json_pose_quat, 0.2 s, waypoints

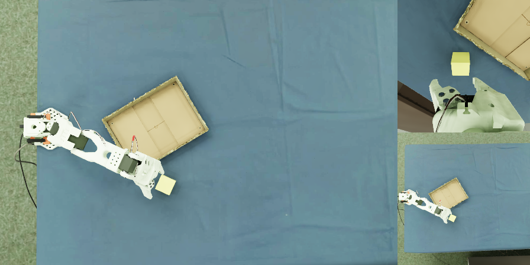R 272 -138 90, 36 -17 -92, 42 91 -1, 58. Camera 344 -118 1221, 3 8 -100, 100 -2 2
{"arm": {"position": [0.272, -0.138, 0.090], "rotation": [0.199, 0.209, 0.956, -0.047], "gripper": 0.058}}

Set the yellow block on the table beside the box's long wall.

{"done": true}
